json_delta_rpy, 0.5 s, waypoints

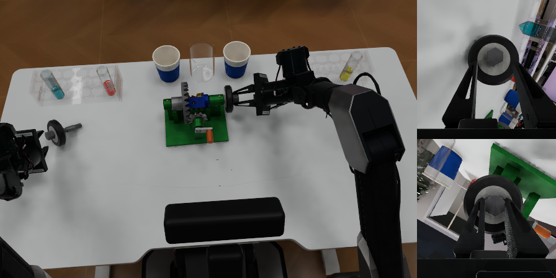R 483 -87 75, 28 80 -53, -87 -2 -49, 20. L 396 419 66, 77 2 -64, 64 5 77, 37. Camera -31 16 819, 47 -2 -88, -7 -100 -1

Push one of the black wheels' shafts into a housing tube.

{"right": {"position": {"x": -2.6, "y": 3.5, "z": 1.9}, "rotation": {"roll": 0.6, "pitch": 0.0, "yaw": 0.6}, "grip": 0.37}, "left": {"position": {"x": 0.1, "y": 0.0, "z": 0.2}, "rotation": {"roll": 0.0, "pitch": 0.1, "yaw": 0.1}, "grip": 0.38}}
